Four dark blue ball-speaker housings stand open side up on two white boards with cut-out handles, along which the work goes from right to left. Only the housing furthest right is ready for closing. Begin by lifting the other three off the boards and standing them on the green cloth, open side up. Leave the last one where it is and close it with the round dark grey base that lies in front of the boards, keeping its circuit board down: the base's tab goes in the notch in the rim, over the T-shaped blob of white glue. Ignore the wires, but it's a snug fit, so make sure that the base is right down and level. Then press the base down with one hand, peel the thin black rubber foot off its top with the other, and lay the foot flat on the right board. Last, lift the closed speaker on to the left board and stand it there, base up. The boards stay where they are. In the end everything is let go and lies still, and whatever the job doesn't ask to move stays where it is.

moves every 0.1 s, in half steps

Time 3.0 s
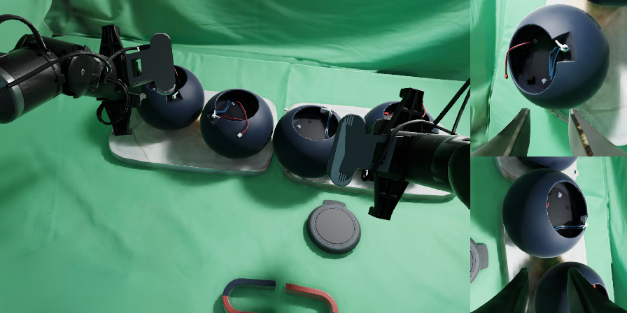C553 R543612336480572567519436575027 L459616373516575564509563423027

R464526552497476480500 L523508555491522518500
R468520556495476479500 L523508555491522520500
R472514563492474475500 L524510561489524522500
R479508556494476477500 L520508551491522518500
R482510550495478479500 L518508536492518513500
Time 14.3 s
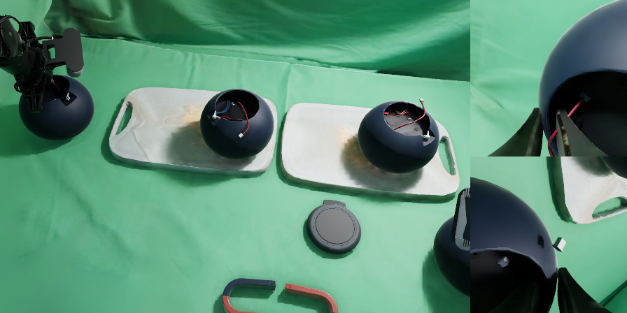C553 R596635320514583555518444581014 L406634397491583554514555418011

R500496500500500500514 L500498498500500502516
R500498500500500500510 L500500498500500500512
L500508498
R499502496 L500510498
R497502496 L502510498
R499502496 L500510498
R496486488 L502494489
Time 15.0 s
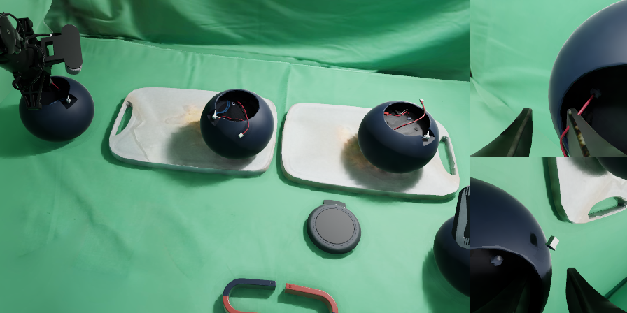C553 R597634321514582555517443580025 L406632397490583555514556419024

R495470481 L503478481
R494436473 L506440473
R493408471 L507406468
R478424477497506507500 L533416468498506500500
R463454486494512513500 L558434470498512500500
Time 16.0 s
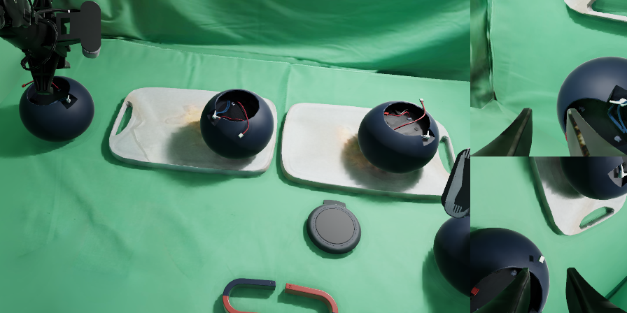C553 R584619318510586551538450578025 L425615389498583555503556417024

R460524500490516514500 L564504484498514500500
R454526501490516516500 L570502483500516500500
R444530505489520520500 L586502480500520500500
R460524502490514514500 L567502485500514500500
R460524502490514514500 L567504485500514500500
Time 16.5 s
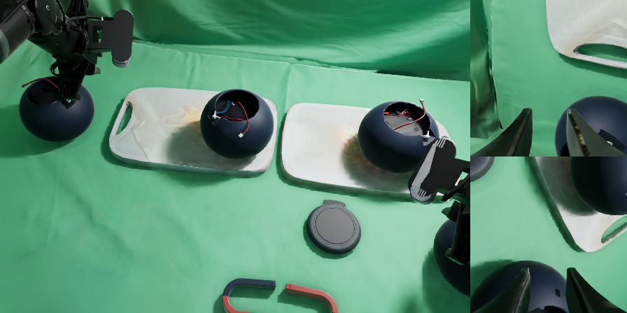C553 R575623319506589546552458574025 L439616386504583555495555417024

R454526501490516516500 L572504482500516500500
R444530503489520518500 L586504480500518500500
R458524501490514514500 L564502484500514500500
R458524501490514514540 L564502484500514500500
R451526500490516516540 L570504483500516500500
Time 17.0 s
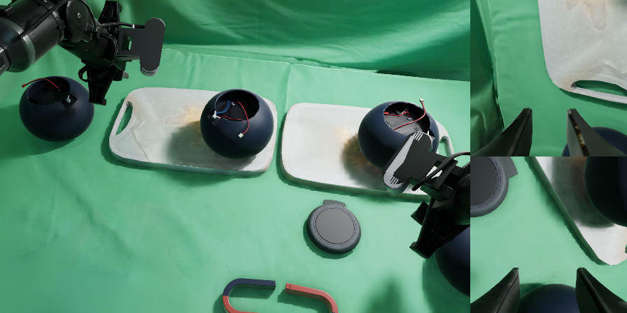C553 R567627320502591542564466570049 L452616383510583555486555418024

R441530501489520520540 L586504478500518500500
R455524499490516516540 L566504483500514500500
R456524501492516515528 L566504483500514500500
R450524504493518517511 L570506483500516502500
R440528506491520520500 L584508478500518502500
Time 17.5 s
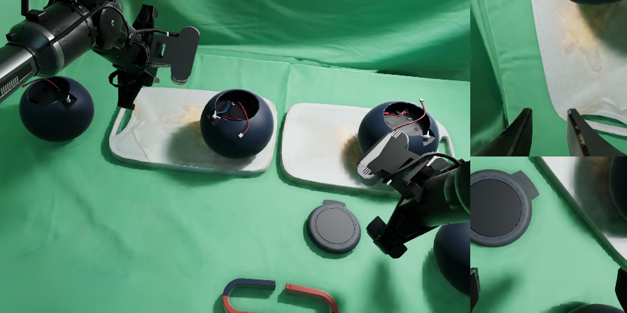C553 R558631320497593537575478562099 L467616380516583554477556421024

R454520505494514515500 L564508484498514500500
R455520507494516515500 L567510485498514500500
R449522508495518517500 L573508486498516500500
R441524510493520521500 L586508482498518500500
R455520507495514517500 L566508483498514500500
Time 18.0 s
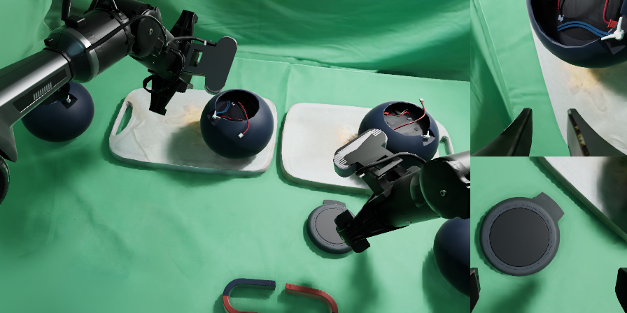C553 R548635322491594534584489553099 L482616377522582552468557424024

R464514506496510513500 L558508485498512502500
R470512505497508509500 L552510486498512502500
R472512504497508509500 L552508486498512502500
R474510504499506506500 L546508486496510501500
R478510503499504506500 L539508488496508503500
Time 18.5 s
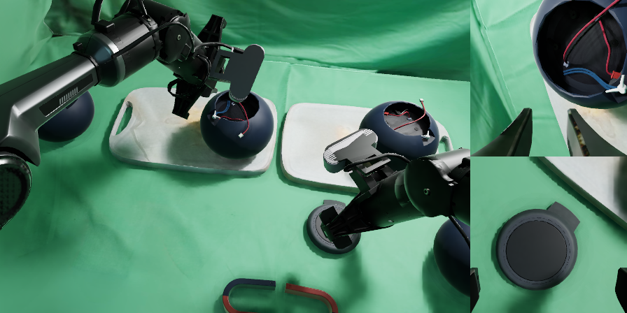C553 R544637322488594533588495548099 L492617375526582551463557427024

R482508503499504504500 L529508489496506503500
R488506502 L525508490496506503500
R490506502 L523508490498506502500
R492504501 L523508490
R492504501 L523508490498506500500
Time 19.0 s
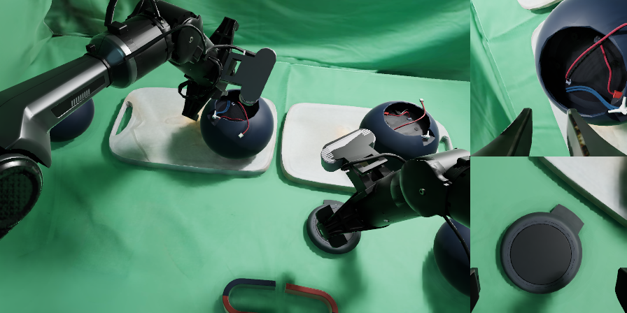C553 R543637323487594533589496546099 L496617374527583550460556428024

R492504501 L523506492
R494504499 L519506493
R496502501 L515506494
L511506494
L507506495
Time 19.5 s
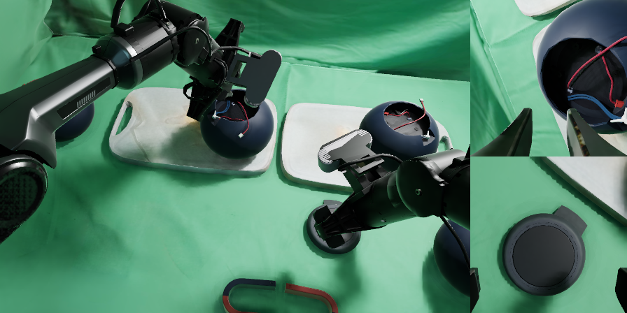C553 R542638323487594532588496547099 L498618374528582549459557428024

L507506495
L507504495
L507504495
L504504497
hold
hold
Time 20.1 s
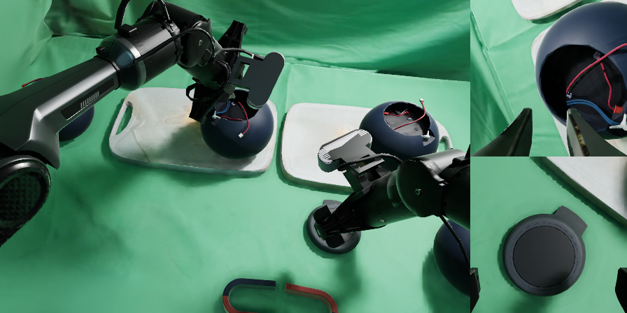C553 R542638323487594532588496546099 L499618373528583549459556428024

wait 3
R495514507500496500500 L507506507500502500500
R488528516500494500500 L516514514
R485544523500492500500 L530528524500504502500
R485548523500490500500 L537536528
R490536516502492500500 L532530521
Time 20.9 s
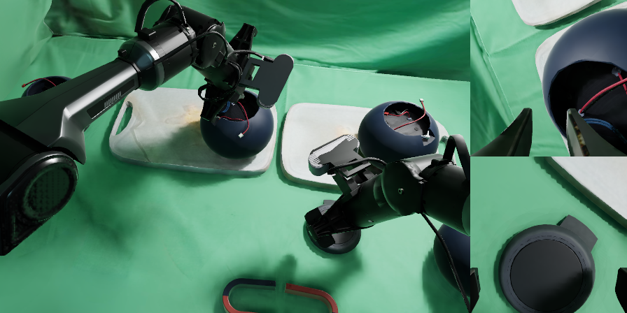C553 R540645326485594531587497549099 L503623377528583548458556428024

R495528509502494500500 L521530517
R499524504 L515528516
R500522500 L511524517500502500500
R501526496 L508520515
R503526491 L506514513
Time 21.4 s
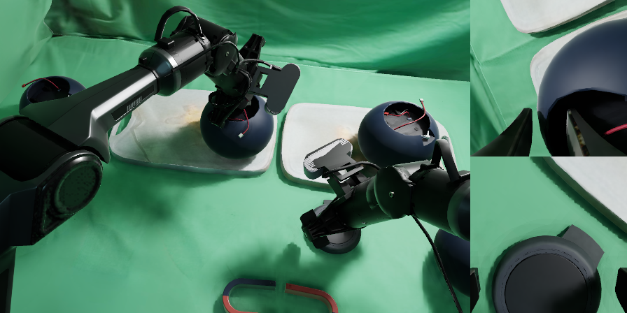C553 R539649328484593533586497550099 L506629379528584546457554428024

R503528491 L506512513
R503522491 L504506512
R503520491 L504502510
R503520491 L501498508
R503522491 L501494508
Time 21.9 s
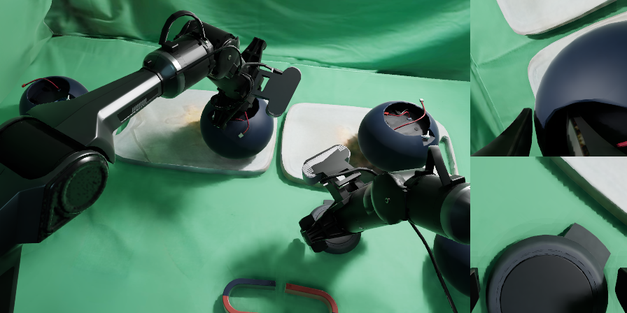C553 R539652328484593533586497550099 L507631380528584546457554428024

R503520491 L501494506
R505516491 L501496506
R505510491 L499496504
R505508491 L499498504
R505508491
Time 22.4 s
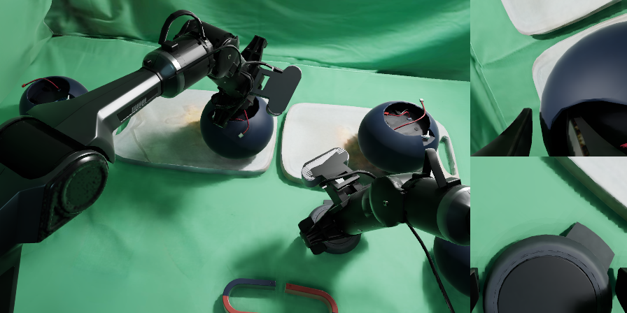C553 R539654327484593533586497550099 L507630381529584547456555429024

R505508491
R503506493
R501502496
hold
hold
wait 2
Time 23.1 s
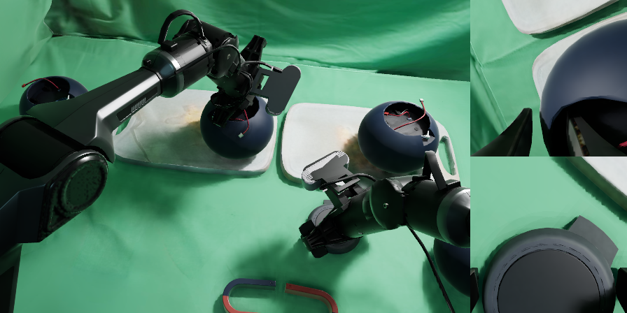C553 R539655327485594532586497551099 L507630381528584547457555429024

R500500500500500500487 L500500500500500500476
R500500500500500500487 L500500500500500500476
R500500500500500500493 L500500500500500500489
R500500500500500500495 L499502496500500500491
R500500500500500500495 L499502496500500500491
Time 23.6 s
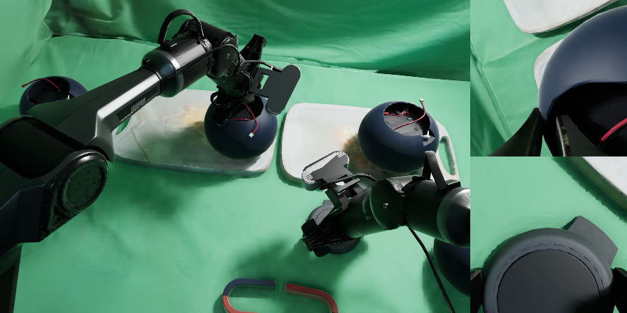C553 R539655327485594532586497551091 L507630381529583547456555429010

R500500500500500500495 L500502498500500500491
R500488500500512500505 L495486495
R502478500500522500500 L493468493
R502478500500536500500 L474452480500498500491
R502480502500542500500 L459434470
R501482504502542500500 L443440461502494498491
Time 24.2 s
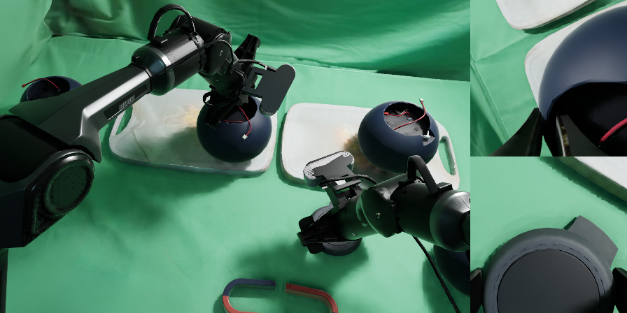C553 R540654326492594533594497534091 L503627377527585545456553427010

R501482506504538499500 L432452456506492497491
R499482508504534501500 L430468455506492497491
R501484508504532501500 L432476456508492497491
R501486508502532500500 L431476459508492497491
R501488506502532500500 L433474460510490496491
